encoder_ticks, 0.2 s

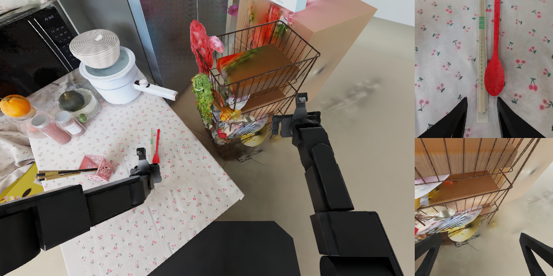R joints -6 8 0 -85 0 1 35, 606 -261 209, 83 -7 -56, 1 -99 14, 99. L joints 21 -32 -76 70 84 42 8, 491 258 25, 64 10 -76, 15 -99 0, 37. Torso joints 180. Base. Camera 218 27 733, 50 0 -86, 0 -100 0
1982,2135,2053,1079,2052,2057,2447,99,2289,1687,1188,2844,3001,2522,2136,37,180,0,0,2048

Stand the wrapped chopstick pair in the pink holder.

1982,2135,2053,1079,2052,2057,2447,99,2287,1696,1188,2827,3001,2513,2138,39,180,0,0,2048
